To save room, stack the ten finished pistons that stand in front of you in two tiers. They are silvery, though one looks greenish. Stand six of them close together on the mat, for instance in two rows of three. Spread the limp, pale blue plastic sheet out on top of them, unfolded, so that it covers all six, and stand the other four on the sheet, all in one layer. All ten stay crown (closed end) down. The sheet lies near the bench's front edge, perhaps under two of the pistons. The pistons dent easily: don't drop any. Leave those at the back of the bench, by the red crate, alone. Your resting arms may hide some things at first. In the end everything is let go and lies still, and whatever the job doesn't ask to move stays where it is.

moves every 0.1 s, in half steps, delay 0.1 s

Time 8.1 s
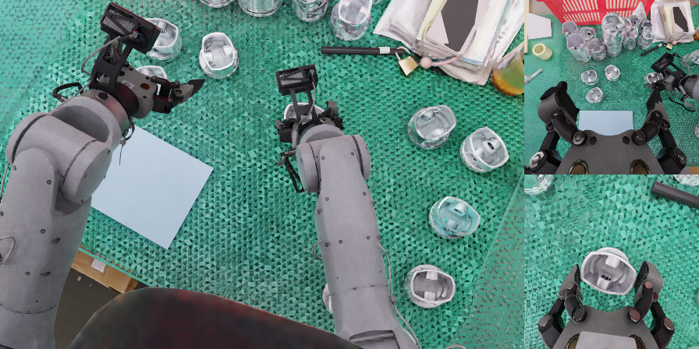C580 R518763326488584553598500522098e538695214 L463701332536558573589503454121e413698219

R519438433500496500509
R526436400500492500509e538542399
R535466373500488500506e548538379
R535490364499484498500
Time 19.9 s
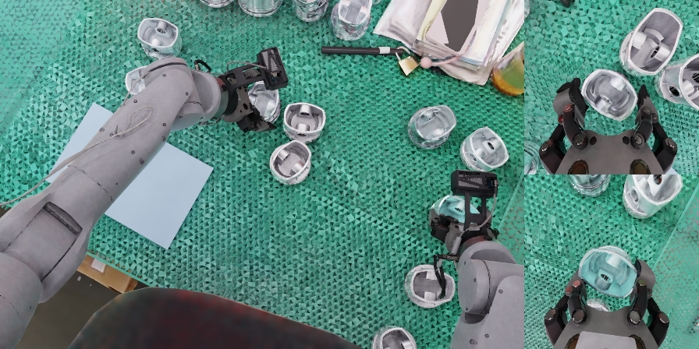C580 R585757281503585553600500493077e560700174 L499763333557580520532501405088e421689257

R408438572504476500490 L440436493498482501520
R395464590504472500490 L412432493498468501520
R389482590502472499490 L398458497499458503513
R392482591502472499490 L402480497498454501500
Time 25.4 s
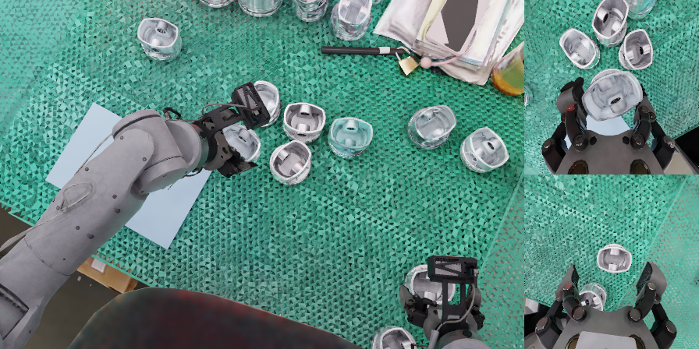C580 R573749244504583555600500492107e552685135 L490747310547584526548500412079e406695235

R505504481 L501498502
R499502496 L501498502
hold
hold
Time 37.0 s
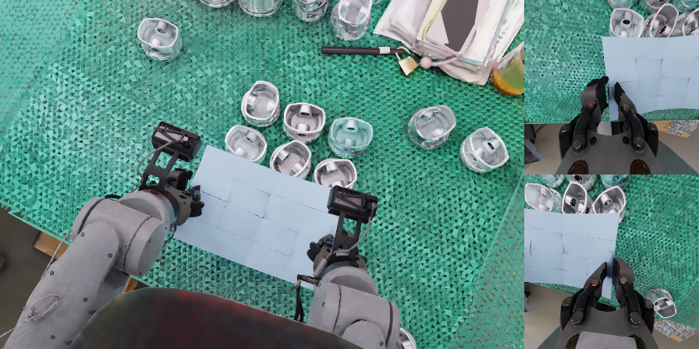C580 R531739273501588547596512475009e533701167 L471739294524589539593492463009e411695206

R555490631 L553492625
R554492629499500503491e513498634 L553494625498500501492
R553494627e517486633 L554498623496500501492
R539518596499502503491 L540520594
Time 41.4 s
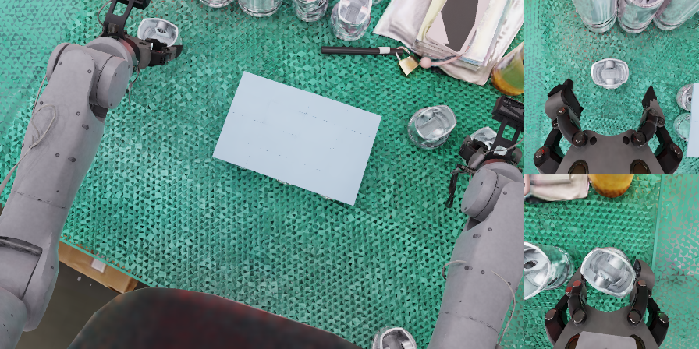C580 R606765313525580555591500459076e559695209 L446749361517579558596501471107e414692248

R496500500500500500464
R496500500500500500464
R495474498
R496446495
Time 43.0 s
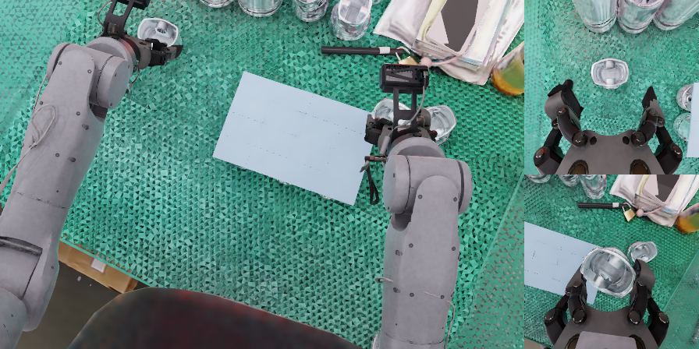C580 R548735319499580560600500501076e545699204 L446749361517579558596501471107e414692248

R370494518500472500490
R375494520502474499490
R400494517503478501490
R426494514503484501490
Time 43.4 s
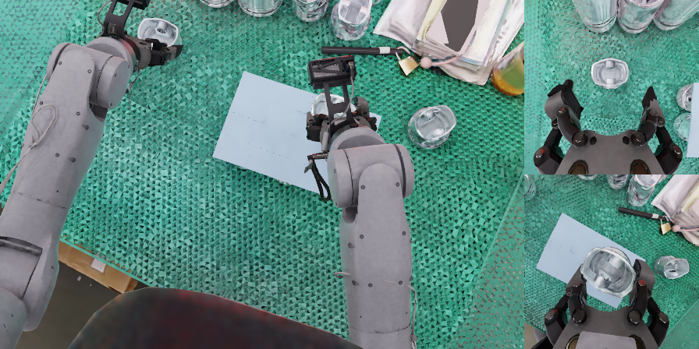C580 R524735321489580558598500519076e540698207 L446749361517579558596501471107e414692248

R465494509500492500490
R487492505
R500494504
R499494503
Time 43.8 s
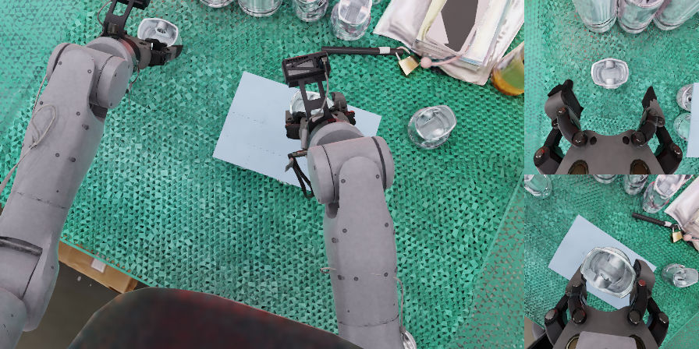C580 R519735322487581558597500522076e538697209 L446749361517579558596501471107e414692248

R499494503
R499494503
R499496503
hold
hold
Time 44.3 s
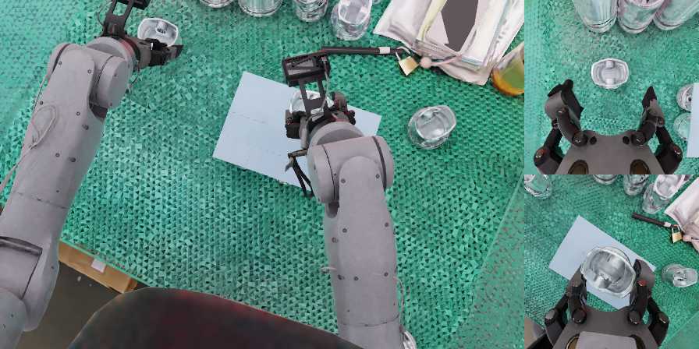C580 R519734322487580558597500522076e538697209 L446749361517579558596501471107e415692249

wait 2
R498522507 L504522516
R498544511 L508546531
R500562511 L512562536
R499564513 L513568538
R498554511 L509554524
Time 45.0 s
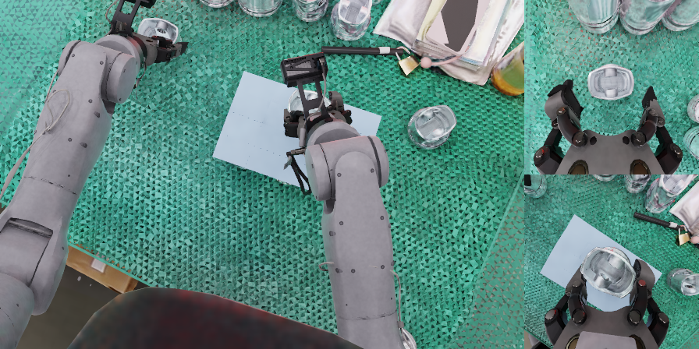C580 R519744326486580559597500522076e538697210 L448761368518579559596500471107e418690255

R497546510 L505538513
R498534507 L503516507500500500460
R501528502 L501504504500500500460
R500518500 L501496504500500500460
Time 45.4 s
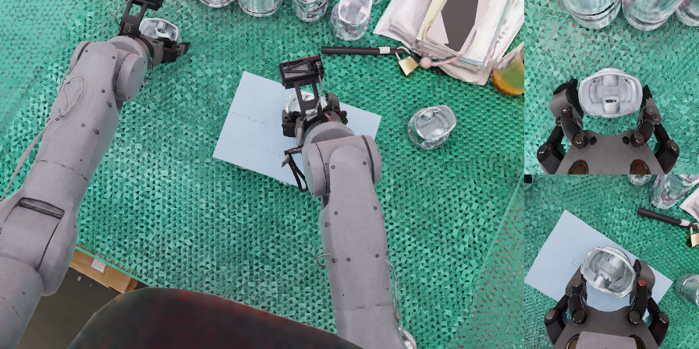C580 R518751327486580558597501522076e537696212 L449766369518579558596500471082e421687259

R500514500 L501498502500500500460
R500508500500500500514 L501498502500500500460
R501504497500500500513 L503498501500500500460
R500504496500500500511 L503472497
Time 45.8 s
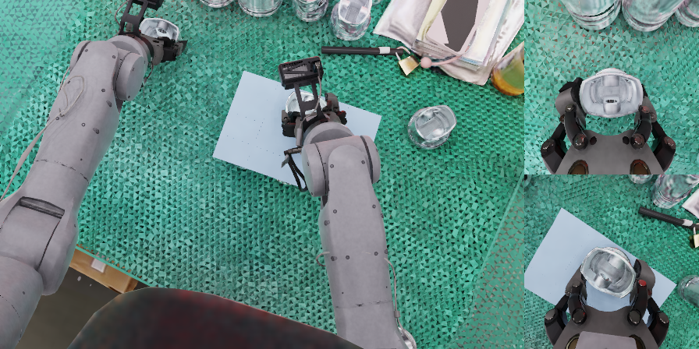C580 R518751328486580559597500522086e538696212 L449766369518579558596500471082e421688258

R502508495 L502446493
R504488483e513506489 L516420475504506500490
R507466474e515510479 L530408454504512500490
R533442468499502498519 L559430430502518499490
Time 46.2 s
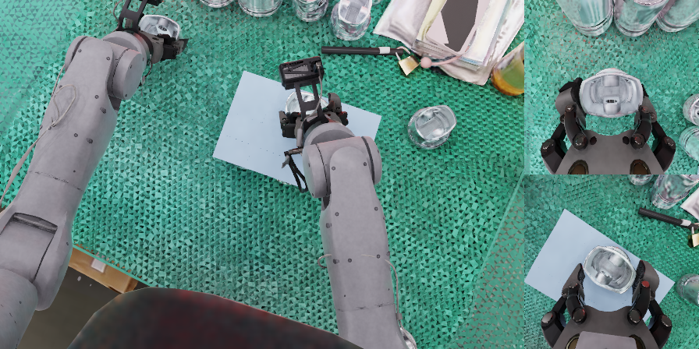C580 R519747326486580559597501522088e539697210 L453752363520580557594500467082e418691252

R555436459499506498519 L572454421502520499490
R593470468502510499512 L585472409500522500490
R614510479502510499500 L587476409502524499490
R630532482497512499500 L588476410502524499490
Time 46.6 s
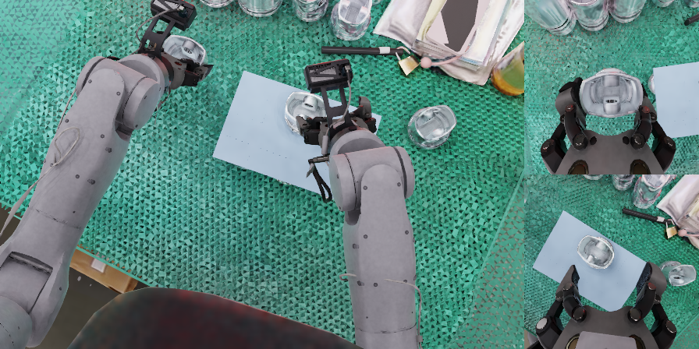C580 R534740321488579560598501518107e545699205 L469745346529579554588500453082e416695241

R628530483497512499500 L585478409500524500490
R629530484499514498500 L588476410500524500490
R629530484499514498500 L588474410502524499490
R625530484497512499500 L589474410502524499490
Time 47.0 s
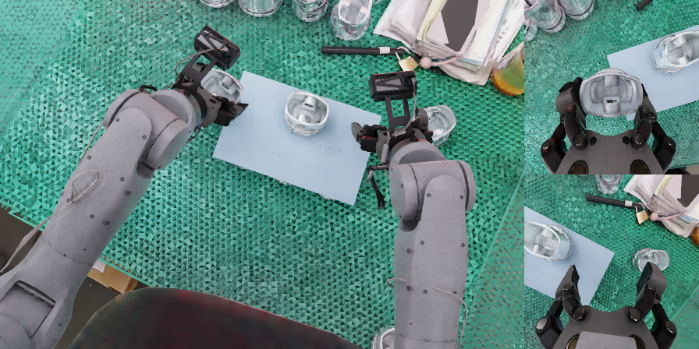C580 R558745319493579561600501510107e554698202 L486740328537579548579500439082e417697233

R623526487499512498500 L589476408500524500490
R599520490499510498500 L587476409500524500490
R577516488499508498500 L586476411501524497490
R540508493 L569480428501518497490
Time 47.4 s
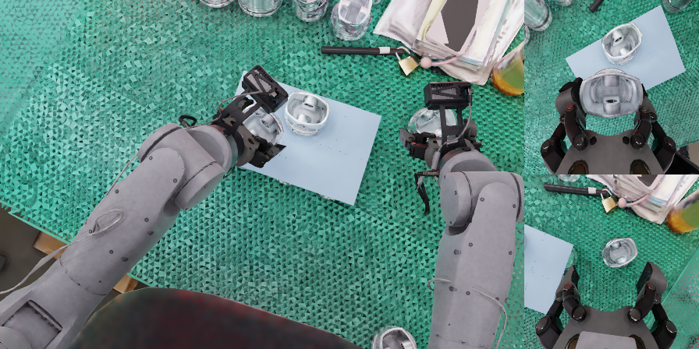C580 R577748317497578562600500504107e560697201 L503736310545579541568500426082e420698229

R518506495 L554484445500514500490
R502504499 L528490472500508500490
L512492491
L501494502
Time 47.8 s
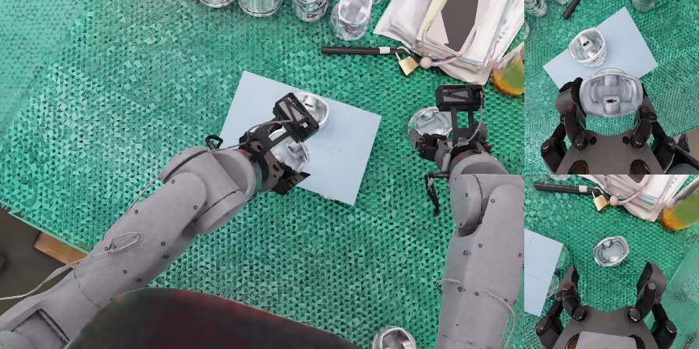C580 R579749317498579562600500503107e561697201 L510735303547580538563500422082e422698227

L501494502
L501496502
L501496502
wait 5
R501522515 L504522505
R501546530 L508546510
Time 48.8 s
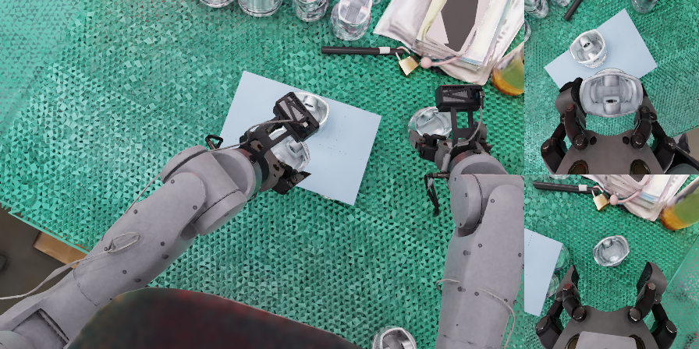C580 R580750317499578562600500502107e561696203 L510735303548579539563500422082e422698227

R497564536496500501500 L507562508
R494570539 L512562508
R494554528 L512554508
R493540516 L509548507
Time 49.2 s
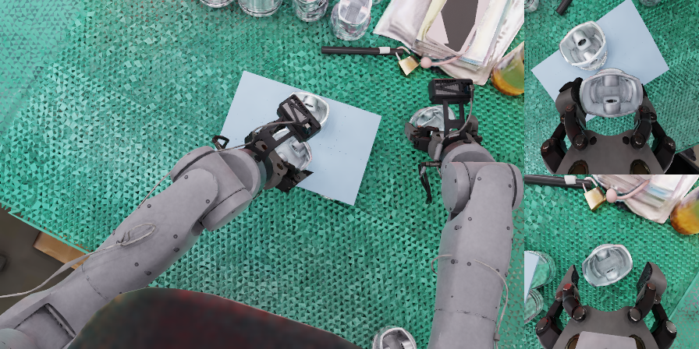C580 R580763324499579561600500502107e561693210 L512747306548579538563500422082e423698228

R497518508501498502460 L508536503
R494506502499498503460 L506526500
R496498501500500500460 L504518499
R498498501500500500461 L501514497
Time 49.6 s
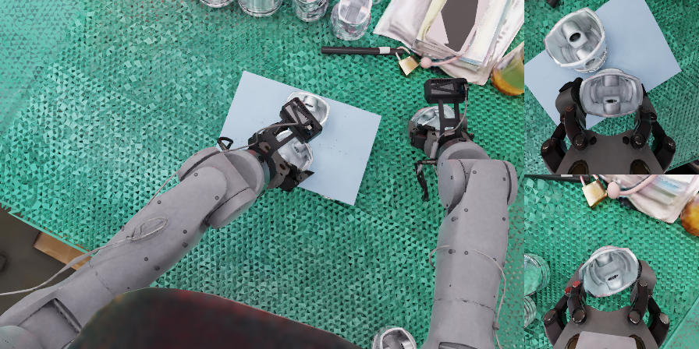C580 R580766325498579561600500503079e561692213 L513752307547579538563500422082e424698229

R496498501500500500461 L501508497500500500514
R496500501500500500461 L501504497500500500513
R495470498 L500504496501500502511
R493440492 L500504496
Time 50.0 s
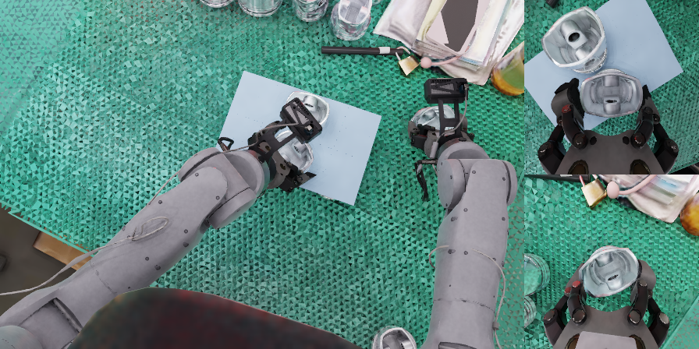C580 R579764324498580560600500503079e561693212 L513752307548579539563501422094e424698229

R470408490503492501490 L491478488
R448394482503486501490 L482452481
R413406480504478500490 L450430492499498498527
R393426477504472499490 L419422501501496497527
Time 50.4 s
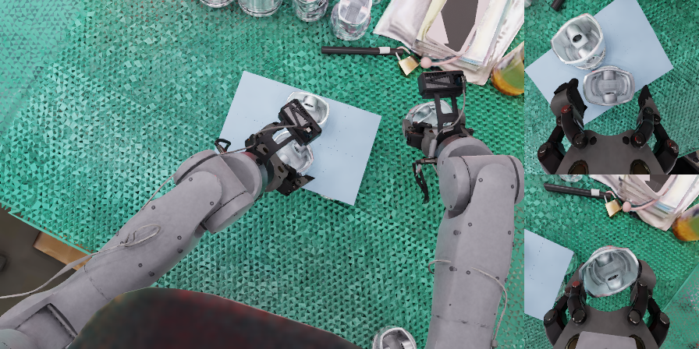C580 R569745321492580560599501512079e559696206 L510744304548579538562500422103e420698227

R378442474502470499490 L388448526504492499517
R375442477503470501490 L377478537504490499500
R402452484501476502490 L365494546504488499500
R425464490501482502490 L368492547504490499500
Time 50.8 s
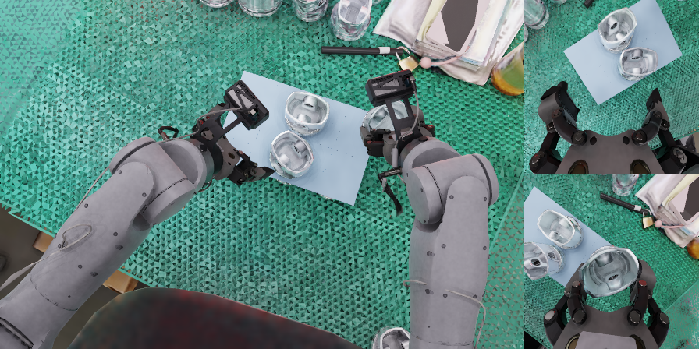C580 R546735316480580557595501532079e556698202 L487736311548577543567500426120e407696223

R464480495503492501490 L368492547504490499500
R485490499 L370492546504490499500
L393496535503492501500
L418498527503492501500
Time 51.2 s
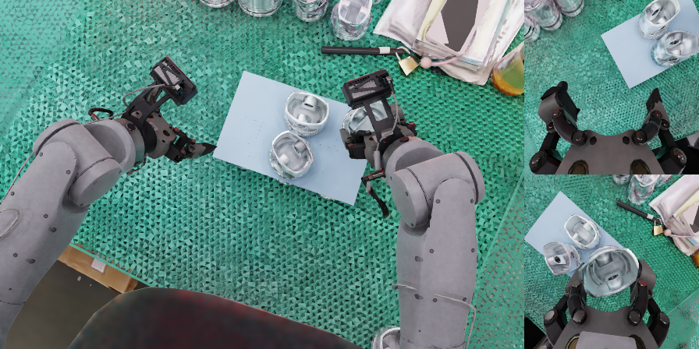C580 R541733315478579557594501535079e554698202 L463733319547575547571500429120e396692221

L458500512e492496490
L482504503
L497504497
L497504499
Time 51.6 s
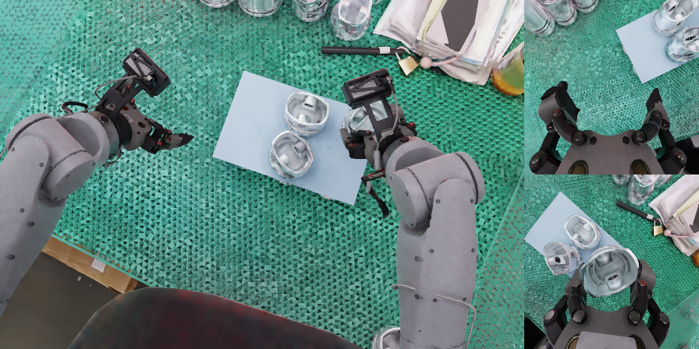C580 R541732315478579557594501535079e554698202 L458733321546574549572501431120e393691220

L497504499
L497504499
L497504499
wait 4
R498524505
R495546510
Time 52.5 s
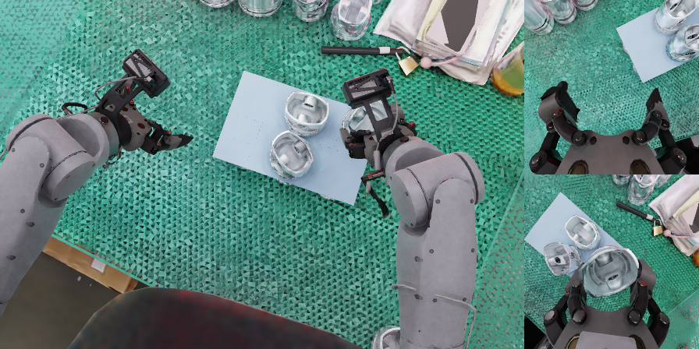C580 R541733316478578558594500535079e554698202 L458733321546574549572501431120e393691219

R493564509
R492564512
R494554511
R494544511
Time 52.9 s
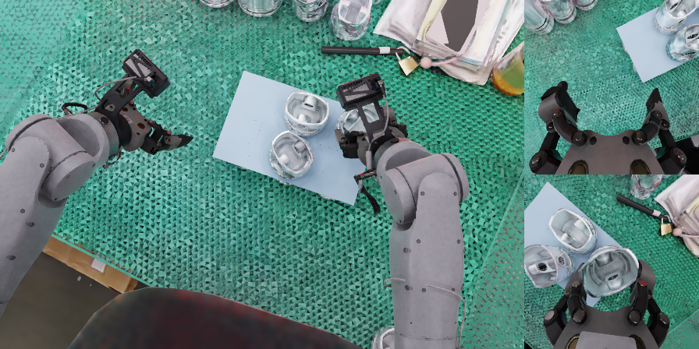C580 R540746318478579557594501535079e553698203 L458733321546574549572501431120e393691219

R495532508
R495524504
R499514503
R501510502
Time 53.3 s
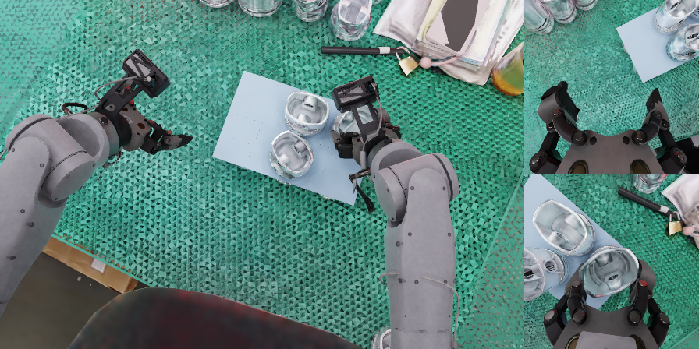C580 R540751319478579557594501535079e553698204 L458733321546574549572501431120e393691219

R501504502499498498514
R499500503499498498513
R500498500500500500511
hold
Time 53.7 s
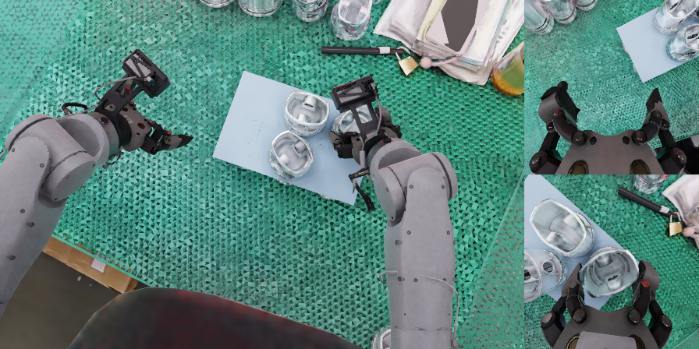C580 R539751320478579558594500535090e553698204 L458733321546574549572501431120e393691219

R503482486
R507460474
R517442444499502498517
R525438415497502499517
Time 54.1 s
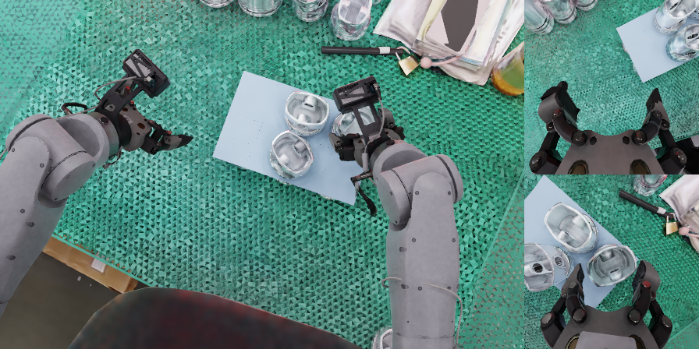C580 R540743315478579557594501535097e553699198 L458733321546574549572501431120e393691219

R527468391497504499510
R529496380497506499500
R524518367495506498500
R524522368495506498500
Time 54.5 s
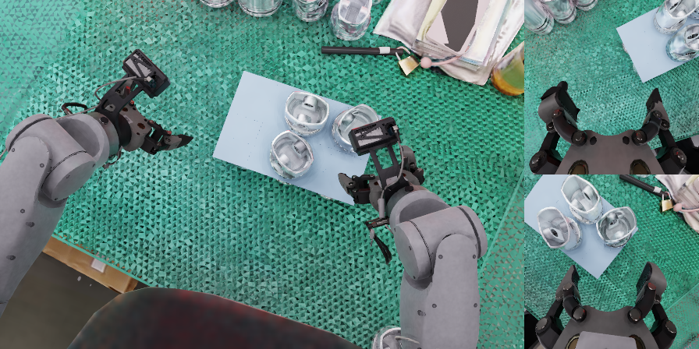C580 R545738292481580557595501531107e555701179 L458733321546574549572501431120e393691219

R524524367495506498500
R524524367495506498500
R522522367493506498500
R522522367493506498500
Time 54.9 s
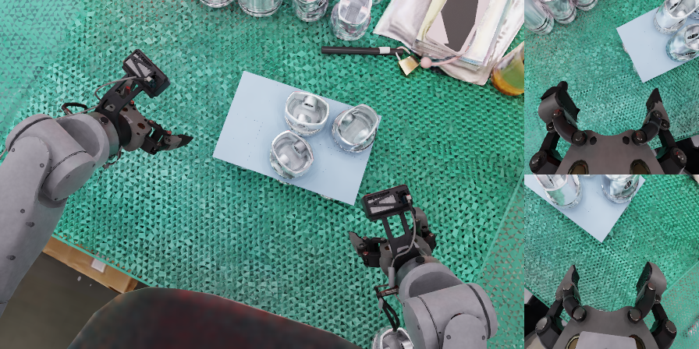C580 R550742268484581557596500527107e556695153 L458733321546574549572501431120e393691219

R522522367493506498500
R522524363493504498500
R522524363493504498500
R521524361491506499500
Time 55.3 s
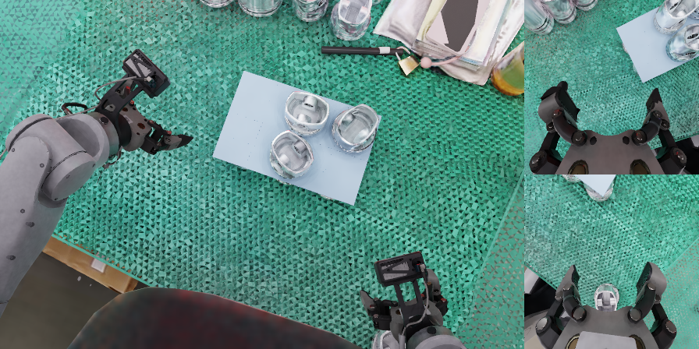C580 R554744243487581556597500523107e553680131 L458733321546574549572501431120e393691219

R520522364491506499500
R519522366493506498500
R515520389493504498500
R510516410492504501500
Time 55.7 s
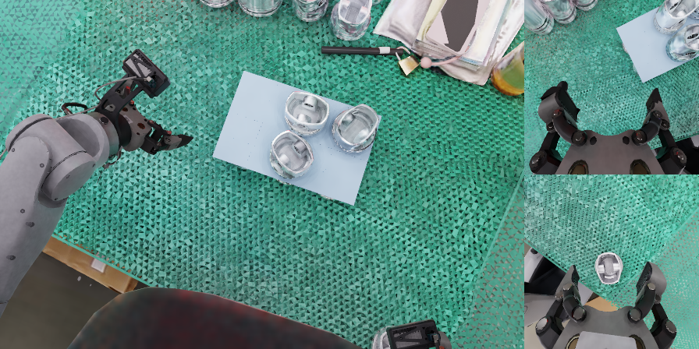C580 R558748220490583555598499520107e549663117 L458733321546574549572501431120e393691219

R507510450
R502506478
R500502496
hold
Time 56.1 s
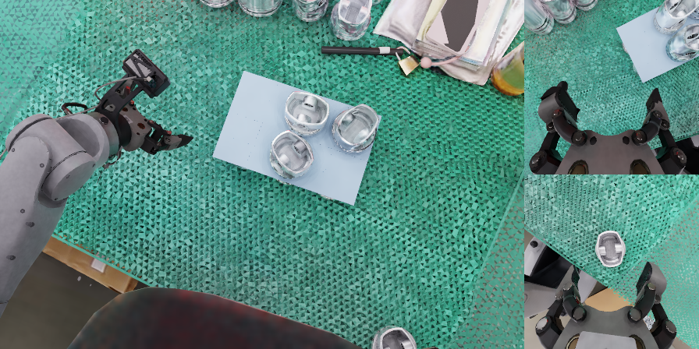C580 R559749214490584553598500518107e547659115 L458733321546574549572501431120e393691219

hold
R496526512
R494550528
R492564540
R493570543
R495558532
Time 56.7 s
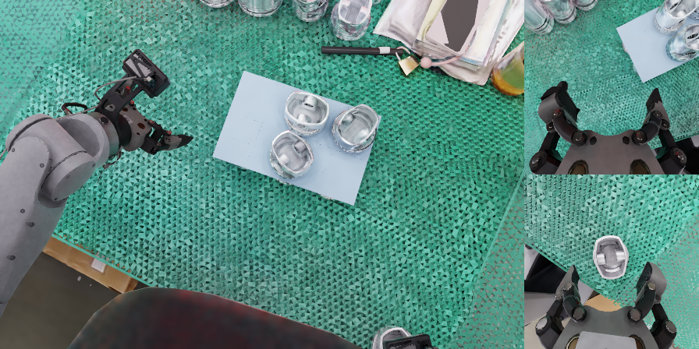C580 R558761220490585552598500518107e548666119 L458733321546574549572501431120e393691219

R497540520
R499520509502500499460
R500506504502500499460
R501500502500500500460
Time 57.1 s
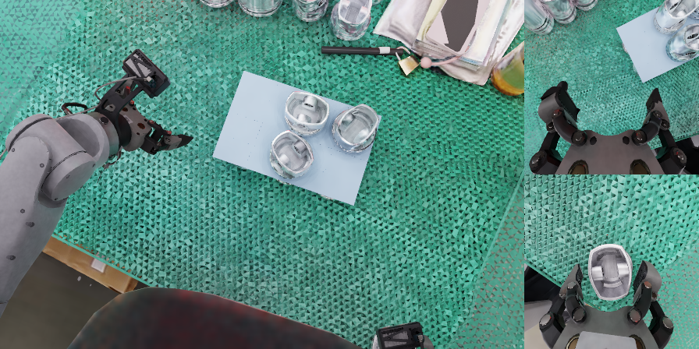C580 R558766222490584553598500519078e548672122 L458733321546574549572501431120e393691219

R500500500500500500462
R498500501500500500462
R498500501500500500462
R500474500
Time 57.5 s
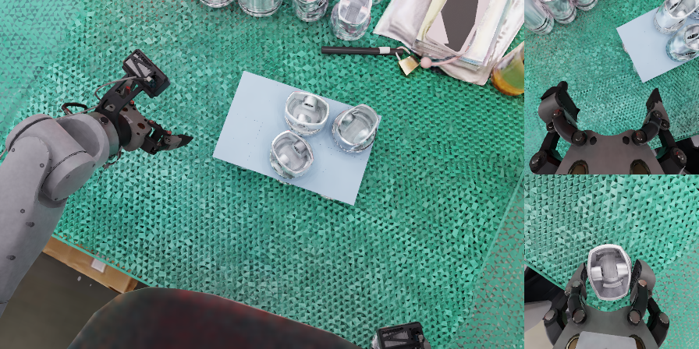C580 R558766222490584553598500519078e548671122 L458733321546574549572501431120e393691219

R499446498
R489418528502496499490
R480406555500494500490
R470420595504490500490
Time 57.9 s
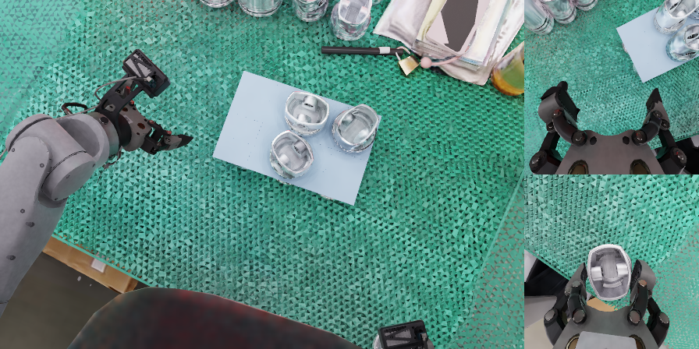C580 R555753225489585551598501520078e549672123 L458733321546574549572501431120e393691219

R467444620506490500490
R461458631506490500490
R460460635506490500490
R460462635506490500490
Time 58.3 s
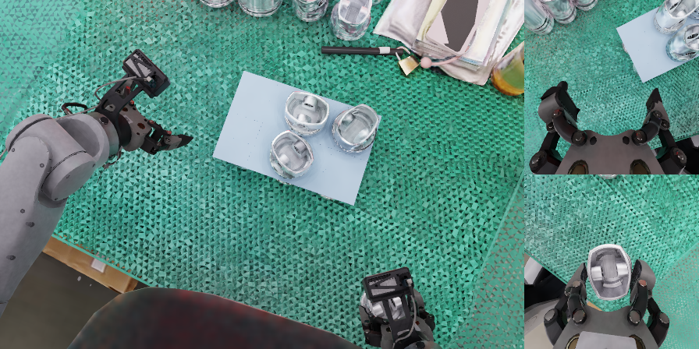C580 R548745247486585550596501527078e552686138 L458733321546574549572501431120e393691219

R460460635504490500490
R458460636504490500490
R458460636506490500490
R459462632504490500490
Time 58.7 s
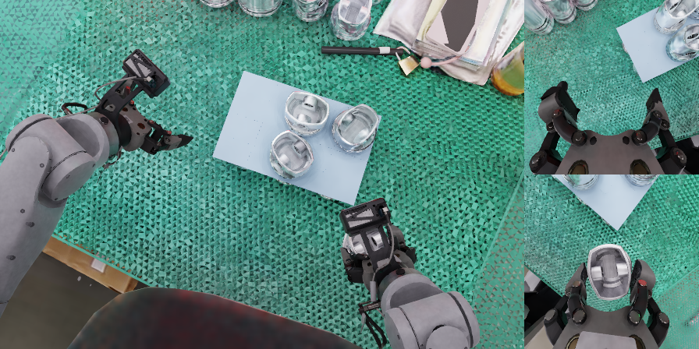C580 R540740272482585549594500534078e553699163 L458733321546574549572501431120e393691219

R462462628504492500490e509514636
R468466605504494500490e514502608
R478474581504494499490
R489484543
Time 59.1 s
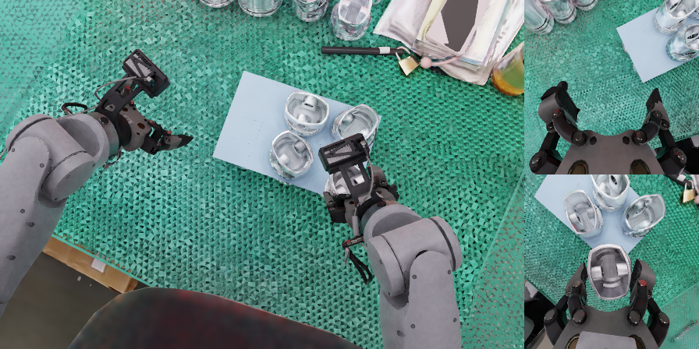C580 R533735292480585549593500538078e554702183 L458733321546574549572501431120e393691219

R494490517
R499496503
R499496503
R499496503
R499496503
R499496503
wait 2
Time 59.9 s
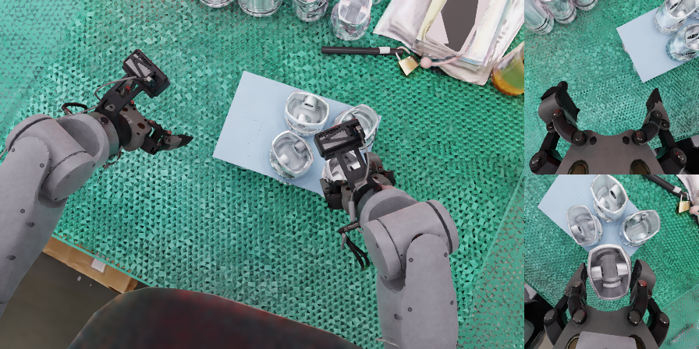C580 R533734294480584550592500538078e554702188 L458733321546574549572501431120e393691219

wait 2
R498522505
R498544511
R498560511
R496562512
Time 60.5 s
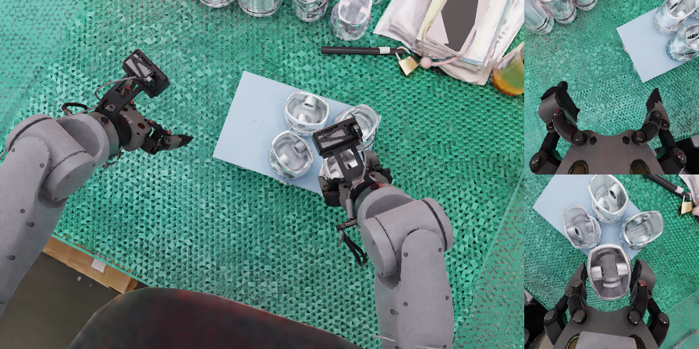C580 R532740297479584550592500538078e553702188 L458733321546574549572501431120e393691219

R495556510
R495548508
R498534505e507498506
R500526504e508498505
